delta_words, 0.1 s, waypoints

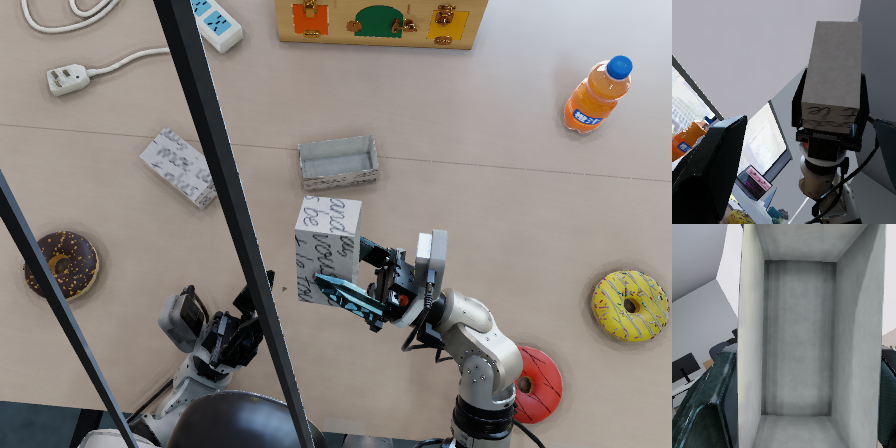R -7 660 164, -85 -37 37, 17 47 86, 54. L -82 750 139, 55 -66 51, -4 -63 -78, 73. Camera 917, 0 96 29, 100 0 0

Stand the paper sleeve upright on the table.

R right 10 down 30 tipaway 1 ccw 3 tipright 15 close 4 L left 30 down 10 away 20 tipnear 7 ccw 11 tipleft 7 open 1
